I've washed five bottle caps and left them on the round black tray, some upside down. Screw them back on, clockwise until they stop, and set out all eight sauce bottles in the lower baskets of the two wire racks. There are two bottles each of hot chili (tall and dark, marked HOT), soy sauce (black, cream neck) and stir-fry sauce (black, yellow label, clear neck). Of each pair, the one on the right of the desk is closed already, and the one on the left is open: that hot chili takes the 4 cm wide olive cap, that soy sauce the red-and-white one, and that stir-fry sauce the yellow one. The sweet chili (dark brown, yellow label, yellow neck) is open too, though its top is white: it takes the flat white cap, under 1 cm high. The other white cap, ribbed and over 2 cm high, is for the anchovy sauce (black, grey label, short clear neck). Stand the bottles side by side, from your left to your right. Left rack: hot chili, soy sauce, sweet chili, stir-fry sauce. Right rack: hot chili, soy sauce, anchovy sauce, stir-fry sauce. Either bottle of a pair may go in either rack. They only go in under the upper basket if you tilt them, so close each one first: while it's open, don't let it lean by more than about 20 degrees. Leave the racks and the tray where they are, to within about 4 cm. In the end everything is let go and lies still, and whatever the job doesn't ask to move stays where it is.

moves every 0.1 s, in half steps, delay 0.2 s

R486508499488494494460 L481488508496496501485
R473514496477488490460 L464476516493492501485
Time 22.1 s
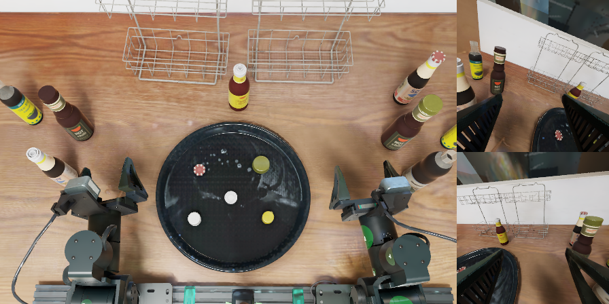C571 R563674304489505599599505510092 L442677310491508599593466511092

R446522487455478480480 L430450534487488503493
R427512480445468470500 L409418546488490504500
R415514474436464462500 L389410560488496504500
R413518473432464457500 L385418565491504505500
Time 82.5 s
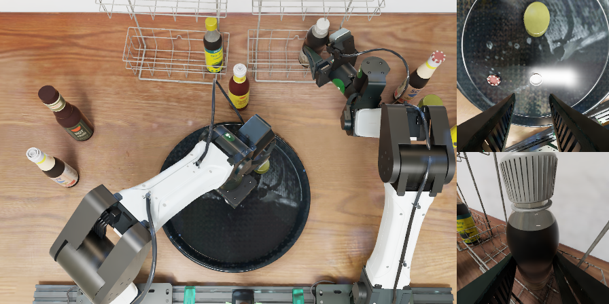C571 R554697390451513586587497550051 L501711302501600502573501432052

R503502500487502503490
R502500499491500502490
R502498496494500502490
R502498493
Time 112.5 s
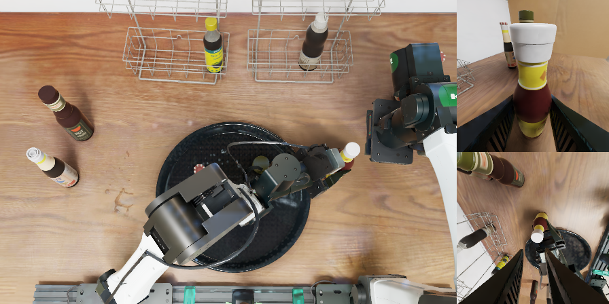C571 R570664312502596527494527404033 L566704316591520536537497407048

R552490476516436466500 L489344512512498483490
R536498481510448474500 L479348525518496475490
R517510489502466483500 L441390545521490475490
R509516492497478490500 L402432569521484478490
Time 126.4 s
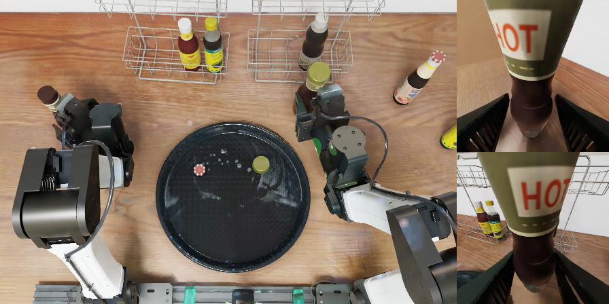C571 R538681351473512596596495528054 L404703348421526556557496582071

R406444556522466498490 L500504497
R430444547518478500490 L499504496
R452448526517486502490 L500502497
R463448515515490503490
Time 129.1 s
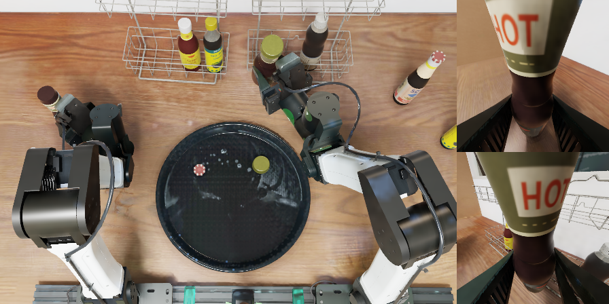C571 R520671363452496588587487547054 L404704348421527555557497582053

R507548569518500493490 L500474500500500500460
R516554574516502492490 L500452500
R521554560512502493490 L500418503
R518552545509502495490 L500386510511500501490
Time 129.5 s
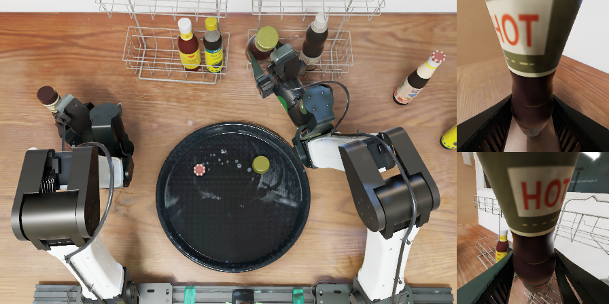C571 R518671373451482585587480546054 L404703346421529553556501583053

R515552531506502495490 L501376520521500501490
R513556528503502495490 L500370531530500502490
R517562527 L500394531530500502490
R520564528497502497490 L499418527525500503490
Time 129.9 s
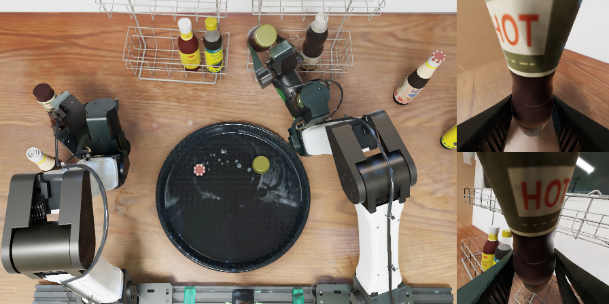C571 R518675379451475583586475544054 L405696344421533552556506582053

R521564526 L499434524523500502490
R521564526496504498490 L499436524523500502490
R523564525493504498490 L498436523523500502490
R522566524490504498490 L498436523523500502490
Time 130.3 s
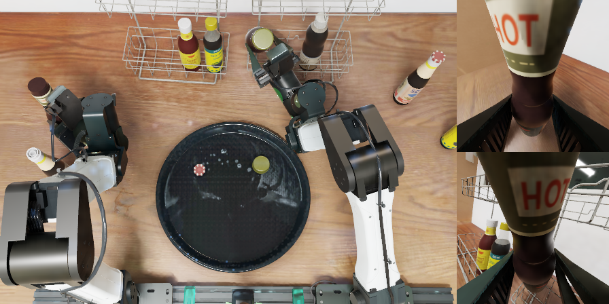C571 R518681382450473582586473544054 L405694345421532552556505582053

R520578522483504498490 L499440521521500501490
R518590519477502498490 L499454514516500500490
R517590515465502498490 L499478506508500501490
R517590512453502497490
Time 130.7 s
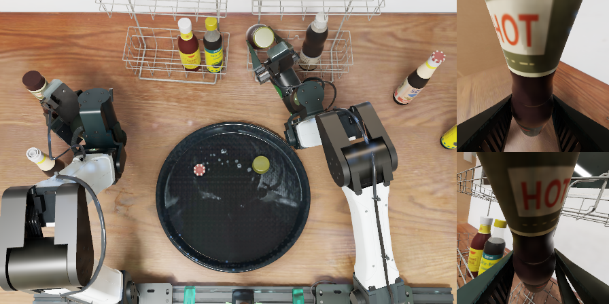C571 R518682385451470582586472542054 L404687348421527555556498582053

R513578513449500500490 L499506498
R510532510461498503490 L500508497
R512494508469500507490 L500508497
R510470510474500509490 L500506497
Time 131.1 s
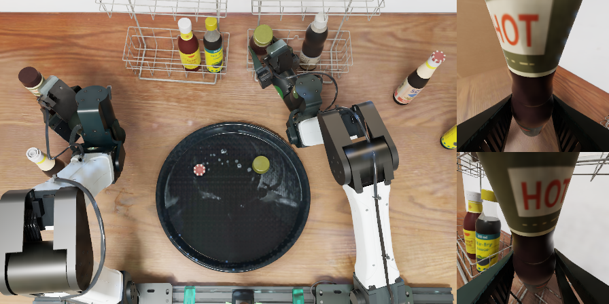C571 R520696389452495587586481547054 L404685348421526555557496582053

R510472512474500509490 L500506497
R509472514474500509490 L500506497
R510474515474500509490 L500506497
R509474514472500507490 L500506497
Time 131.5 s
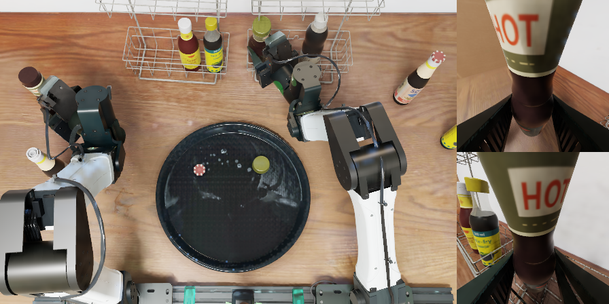C571 R520696391452508587586489549054 L404685348421526555557497582053

R509472511472500507490 L500506497
R509472508471498508490 L500506497
R509486498482498510490 L500506497
R510498490493498508490 L500506497
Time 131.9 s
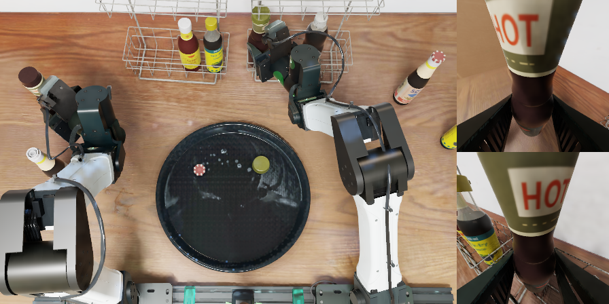C571 R520697393453525585587498549054 L404685348421526555557497582053

R508500488498498507490 L500506497
R508502488497498505490 L500506497
R510510487494498505490 L500506497
R509510485494498505490 L500506497
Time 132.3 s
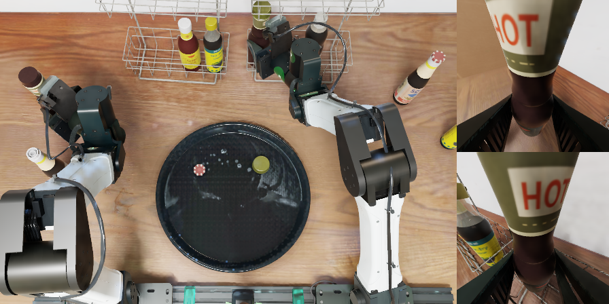C571 R520695394452523585587499549054 L404685348421526555557497582053

R509512485493498503490 L500504500
R509514485491498505490
R508510488493498503490
R508502491
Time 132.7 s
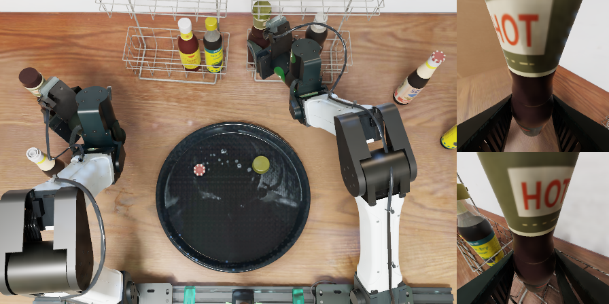C571 R520696393451524584587500550054 L404686348421526555557497582053

R507496497
R507496499
R507496502
R506496501
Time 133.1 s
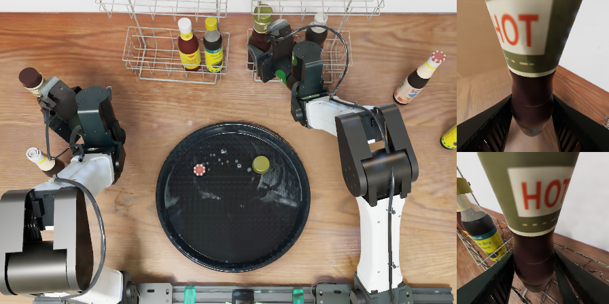C571 R520697392450525583586503551054 L404686348421526555557497582053

R504496502
R504496502
R503496503
R501496502
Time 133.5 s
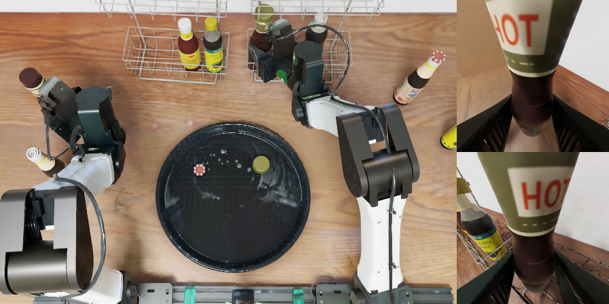C571 R520697392450525583586503551054 L404686348421526555557497582053

R501496502
R501496502
hold
hold
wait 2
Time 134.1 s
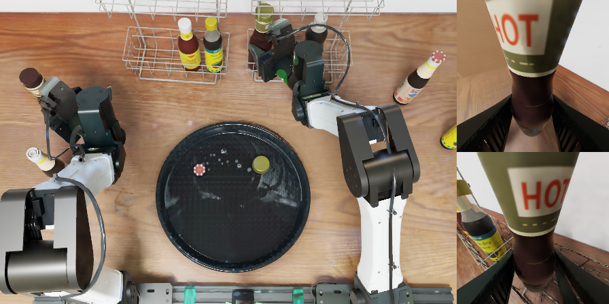C571 R521697392450525583586503551054 L404686348421526555557497582053

R498502501500500500514
R500502500500500500512
R500502500500500500511
R500524500
R512528477
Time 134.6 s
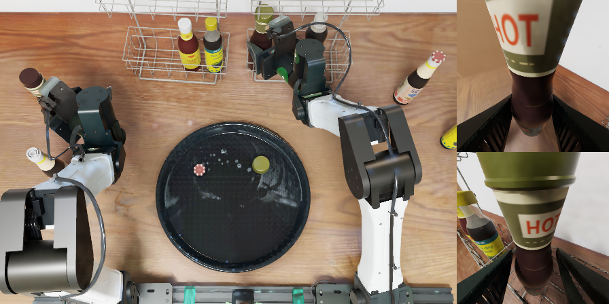C571 R520693392450523584586502551065 L404686348421526555556497582053

R526526456
R543526426493500498500
R552528412492500496500
R541530405480498491500
